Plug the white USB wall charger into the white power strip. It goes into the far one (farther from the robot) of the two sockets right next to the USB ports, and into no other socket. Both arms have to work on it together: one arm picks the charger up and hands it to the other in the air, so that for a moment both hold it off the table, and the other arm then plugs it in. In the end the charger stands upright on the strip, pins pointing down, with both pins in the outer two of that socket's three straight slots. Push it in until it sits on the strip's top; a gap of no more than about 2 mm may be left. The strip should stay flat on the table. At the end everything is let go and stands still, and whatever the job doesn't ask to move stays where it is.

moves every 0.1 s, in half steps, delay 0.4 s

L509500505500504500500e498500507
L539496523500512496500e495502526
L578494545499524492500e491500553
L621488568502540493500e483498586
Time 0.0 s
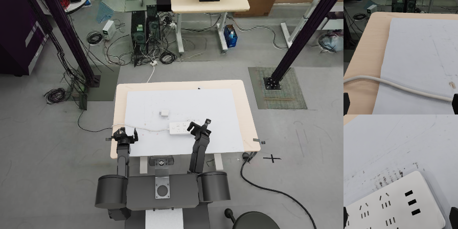C561 R545812398495561579586542472099e540810288 L431809392497535593600498504099e425808272

L646484576502550493500e478492608
L665490570497558497500e474484624
L674492558493562503500e473472638
L673494546492566507500e471456649
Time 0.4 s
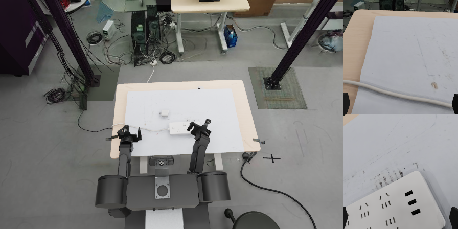C561 R545812398495561579586542472099e540810288 L444809398513536592599493489099e424807280

L657502533491568514500e472442653
L628518520488564524500e471426651
L592528515486558531500e474410646
L555536513487554537500e474398637
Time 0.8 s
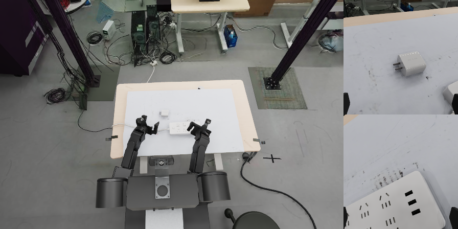C561 R545812398495561579586542472099e540810288 L475806408547538580588489453099e420804301

L513538521486544540500e478388623
L474536532486534542500e479382609
L443530540489526543500e480382592
L420520549491516542500e483384576
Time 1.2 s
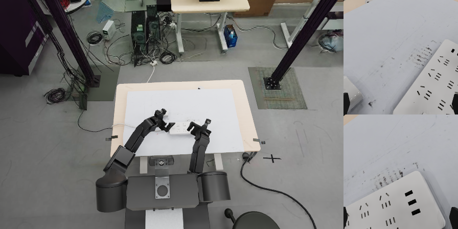C561 R545812398495561579586542472099e540810288 L502807409571552547559493419099e415790329

L409508553493510537500e486392562
L408498551495506532500e489404547
L414490549496500527500e492420533
L429490539497498520500e494440522
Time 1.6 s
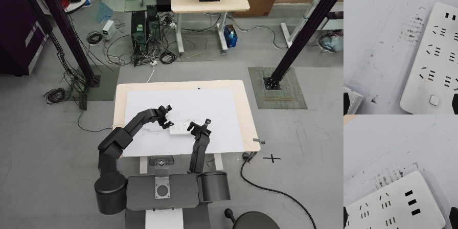C561 R545812398495561579586542472099e540810288 L498812414563575521536496407099e412766351

L455492527500498511500e496462512
L477496513500498506500e498482505
L490498506
L496496506
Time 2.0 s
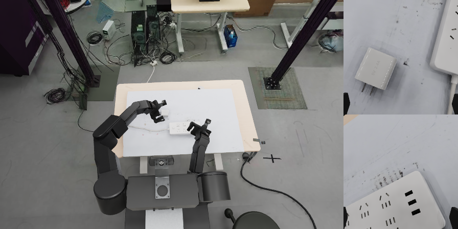C561 R545812398495561579586542472099e540810288 L485811420551585516533498406099e410752358

L496496506
L496496506
L498496505
L498496505
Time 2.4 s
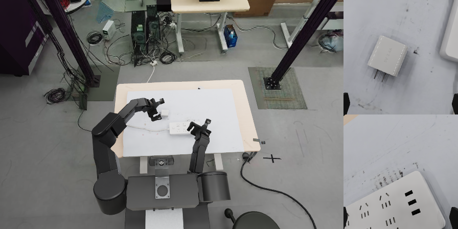C561 R545812398495561579586542472099e540810288 L481811422547587516533499406099e410748359

L498496505
hold
hold
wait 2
L505508502502502499500
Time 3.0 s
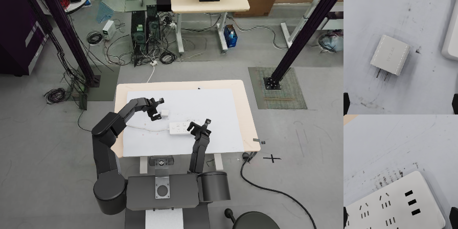C561 R545812398495561579586542472099e540810288 L480811423547587516534500406099e410748360

L510518505
L519542510499504503500
L538558509498508501500
L547564510498506501500
L538564509
L522560506
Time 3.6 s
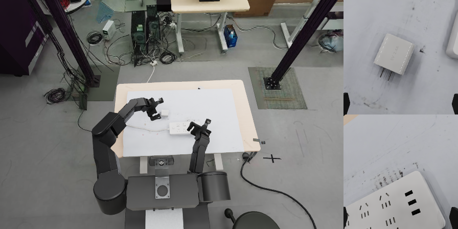C561 R545812398495561579586542472099e540810288 L480814424547586517533500406099e413748361

L518554502497500503500
L516544496
L515538494
L512524491
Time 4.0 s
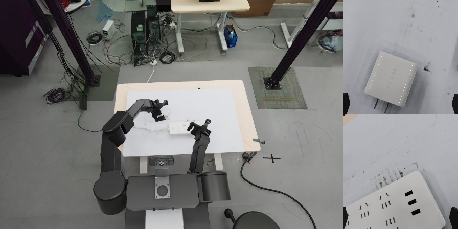C561 R545812398495561579586542472099e540810288 L488823427548586516530501405099e425749364

L507518491
L508512488
L508514488
L512512487
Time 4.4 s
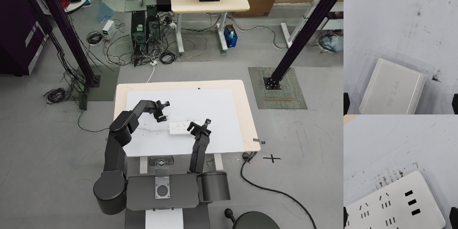C561 R545812398495561579586542472099e540810288 L489828428548586516530501405099e432749365

L510512487
L511510489
L509504494
L503502497
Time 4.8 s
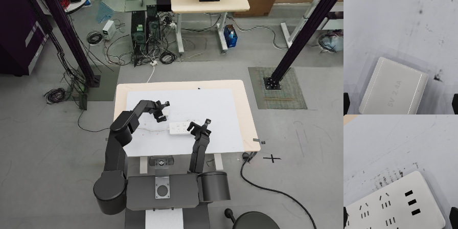C561 R545812398495561579586542472099e540810288 L489828428548586516530501405099e433750365

hold
hold
hold
hold
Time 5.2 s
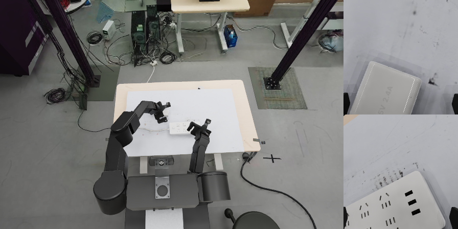C561 R545812398495561579586542472099e540810288 L491829427548587515529500404099e433750365

hold
R500494500502490493479 L497500499500500500483
R499486498504480483479 L495500498500500500483
R507470497508466471490e603496498 L492500497500500500474
R504458494509454464500e627490501 L492500497500500500485
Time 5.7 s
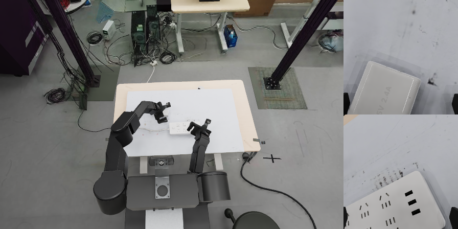C561 R545812398495561579586542472099e542810288 L491830427548587515529500404099e433751365

R509442490516440448500 L494498496499500498460
R503432492524434446500 L496498495499502498460
R504428488527430442500 L497498497499500498460
R506422489529432443500 L497498499500500500460
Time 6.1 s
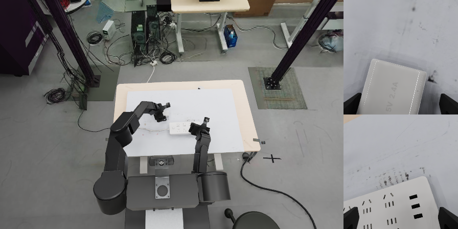C561 R544808399487560579596528495078e555808289 L489830427547587515530500404063e432751364

R505418491534434444500 L499498498500500500460
R500410496539432446500 L499498498499500498460
R501420491540434448500 L499484498500502496490
R503428490541436447500 L497472499500502494490
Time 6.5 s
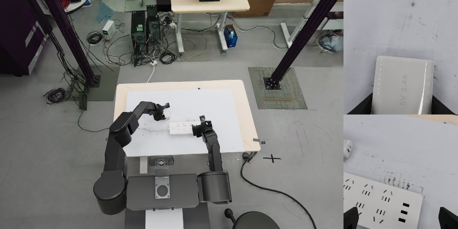C561 R545797396470556577589488543078e584799292 L489830426547587514529500404049e431751364

R502438488544436448500 L501446497499506486490
R500444489546436452500 L506424498499508481490
R500460489547440456500 L505396491500512474490
R496470484550440459500 L506372487502516467490
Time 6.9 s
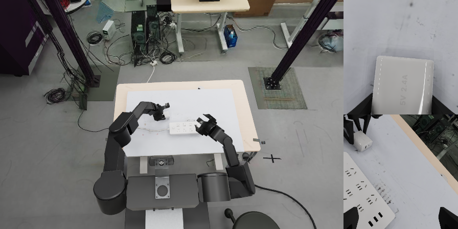C561 R544781395452549573548445568078e606782298 L488829425548586513529499404049e429751364

R491484478551438461500 L506364472502518463490
R491494478552440462500 L509366458501518459490
R484502482553442464500 L511378442499522460490
R480510488553444466500 L511390435499522460490
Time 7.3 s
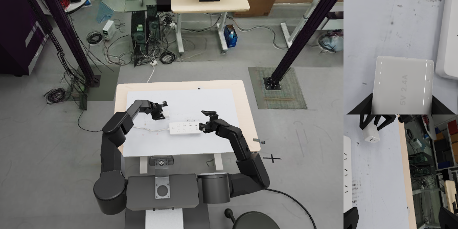C561 R545773394436542564497415552078e618767303 L489815421564577505520490403049e419749362

R470512501554446472500 L510414438499518466490
R467516515554450474500 L507430441498516468490
R452514525557452482500 L506454455498512477490
R434512530559450487500 L505464470500508485490
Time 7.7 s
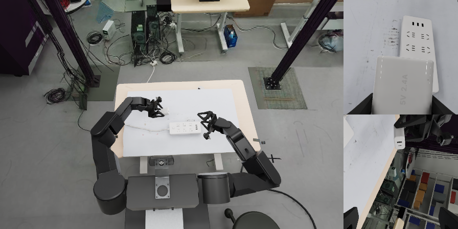C561 R540770390420535549460408501078e622758304 L490792411583556495504484401049e407747358

R428516535558452490500 L504476483501504491490
R430512541559454492500 L502484493
R431512542554460496500 L501492497
R432512546547468499500 L500492500
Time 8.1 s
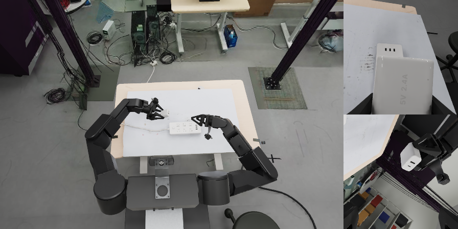C561 R532770391411532533455426451078e619760311 L491783403589543487495482402049e402748355

R441512541537474501500 L499492498
R447508536531478503500 L500492500
R464508529524486501500 L500494500
R475506523516490502500 L500496500
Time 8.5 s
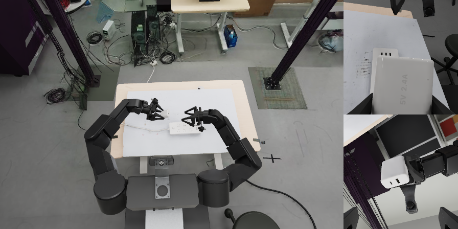C561 R516772396404526512478464409078e605768328 L492782401590541486493482402049e401748355

R489502515507496502500
R496498512
R498498507
R500500504
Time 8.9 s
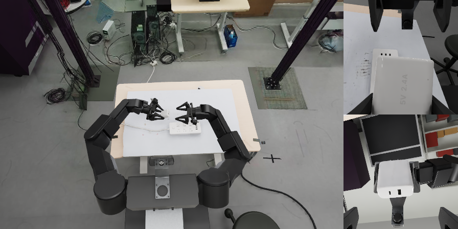C561 R508773399403524505491482402078e596770337 L492781401590541486493483402049e401748355

R500500504
R500498504
R500500504
R499498503
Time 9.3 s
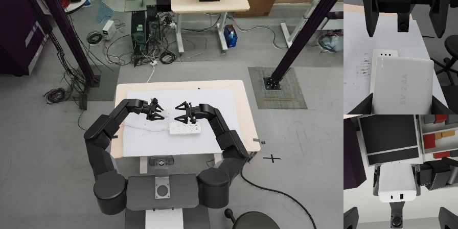C561 R507773400403524504492483402078e595771338 L492781401590540486493483402049e401748355

hold
hold
hold
hold
hold
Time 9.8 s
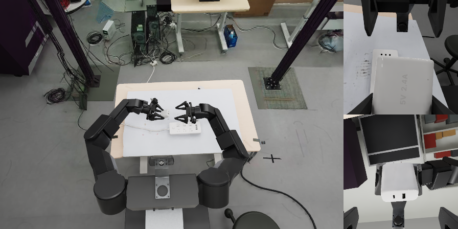C561 R507773401403524504492483402078e595769339 L492781401590540486493483402049e401748355

Re514474509
Re528450517
R507510497501498491500e539430521
R514508499e539426517
R503506497e530422522
R497504493e525418526
R503502497e524410527
R508502499e521406526
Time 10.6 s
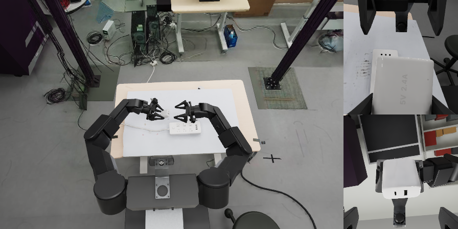C561 R507772402403523505491483402078e599761342 L492781401590540486493483402049e401748355

R509504501e514404529
R508506499e507406528
R508504499e499402530
R509502501e494394533
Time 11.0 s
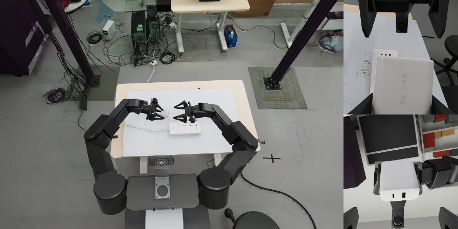C561 R506772401403523503493483402078e602751346 L492781401590540486493483402049e401748355

R510500505e486390536
R510502503e478390537
R510502503
R510500503
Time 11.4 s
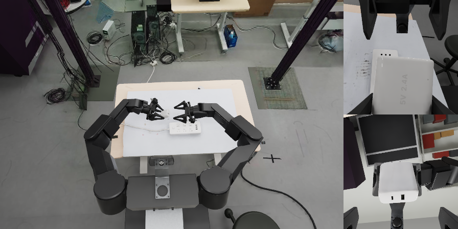C561 R505772401403524503493483402078e602737351 L492781401590540486493483402049e401748355

R509496505e489450515
R506496504e487452516
R505498502
R501496504
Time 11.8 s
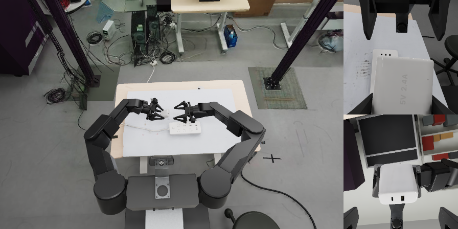C561 R506773401403525503493484402078e601728354 L492781401590540486493483402049e401748355

R501496504
R501498504
hold
hold
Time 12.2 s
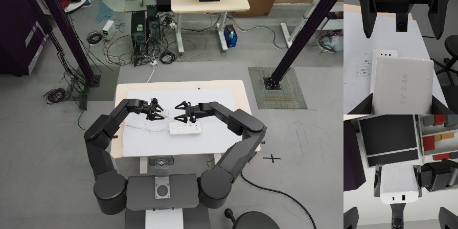C561 R506773401403524503492483402078e600725354 L492781401590540486493483402049e401748355

hold
hold
hold
hold
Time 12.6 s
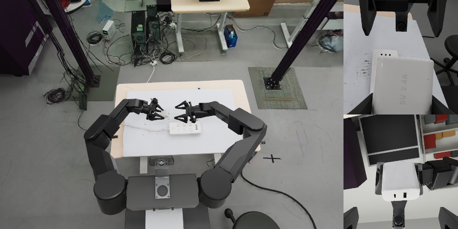C561 R507773401403524504492483402078e600723355 L492781401590540486493483402049e401748355

hold
R494500500
R485502500503502501500
R468506495504504500500
R454508488504502500500
R446508483503498501500
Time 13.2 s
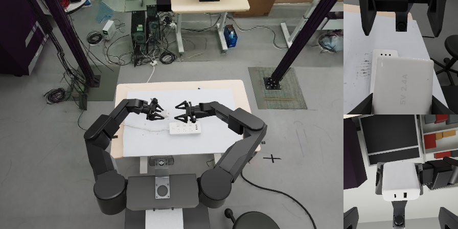C561 R507773402403524505491483402078e600723355 L492781401590540486493483402049e401748355

R447512485503498501500
R458516486
R465512488
R474508493
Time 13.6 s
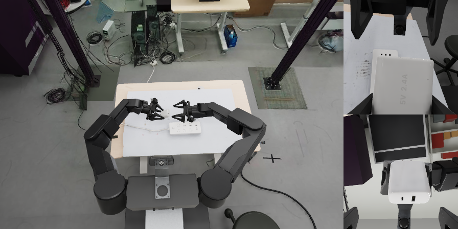C561 R501773403403523511486487402078e598724356 L492781401590540486493483402049e401748355

R479506495
R486506497
R492506497
R495504498
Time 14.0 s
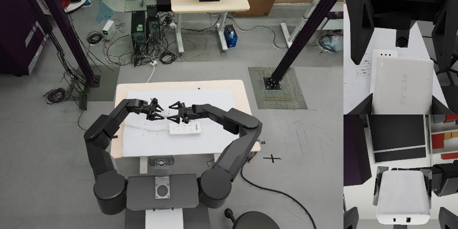C561 R496774402403523511486488402078e596725358 L492781401590540486493483402049e401748355

R495504498
R495504498
R495504498
R495504498
